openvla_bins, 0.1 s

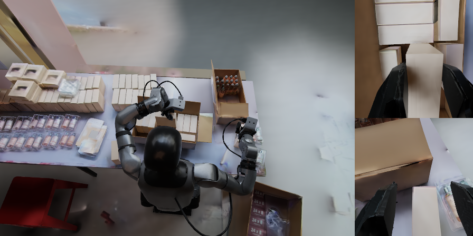R 350 34 1035, 24 -48 84, 95 28 -11, 56. L -26 -11 984, 31 52 79, -15 85 -50, 33. Camera 1058, 1 -46 -89

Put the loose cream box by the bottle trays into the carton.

128 128 128 128 128 128 180 127 127 128 129 128 126 0
